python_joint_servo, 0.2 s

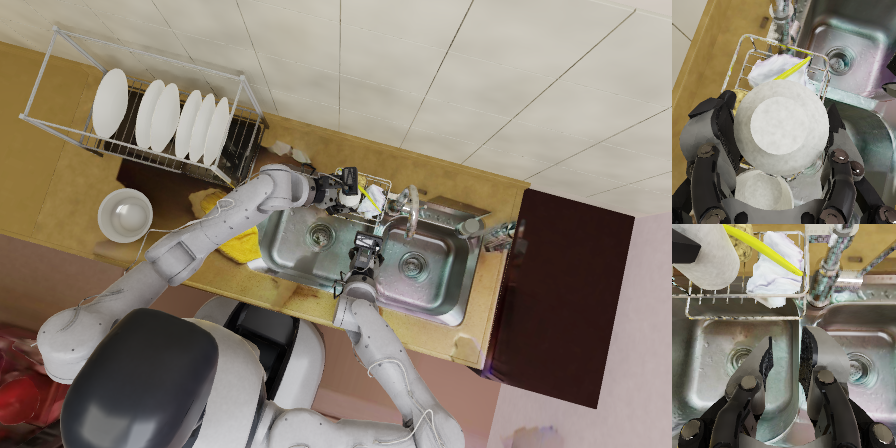R joints -11 -16 -10 -126 0 45 5, 457 -239 180, 81 13 -58, 14 -99 -3, 21. L joints 34 -98 -56 -64 60 -29 -57, 544 -148 215, 32 -70 -64, -91 -42 0, 65. Camera 337 -190 1379, 10 5 -99, 38 -92 0
right.servo_j([-0.200, -0.286, -0.177, -2.204, -0.004, 0.792, 0.093])
right.gripper.move(0.021)
left.servo_j([0.590, -1.707, -0.975, -1.109, 1.050, -0.502, -1.000])
left.gripper.move(0.065)

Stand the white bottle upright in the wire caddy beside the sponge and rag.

right.gripper.move(0.022)
left.servo_j([0.612, -1.703, -0.952, -1.052, 1.089, -0.519, -0.916])
left.gripper.move(0.025)
